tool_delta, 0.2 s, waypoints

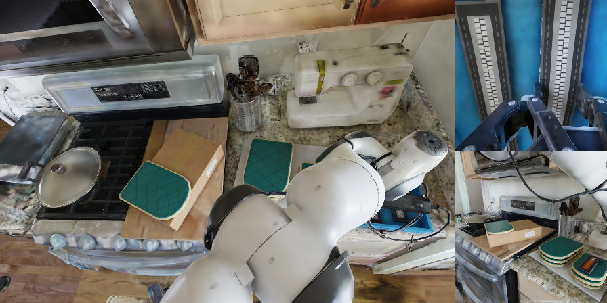R 369 824 324, 1 100 8, -98 -1 19, 41. Camera 847, -13 83 54, 99 15 0

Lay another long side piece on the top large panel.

R495501449500500500481
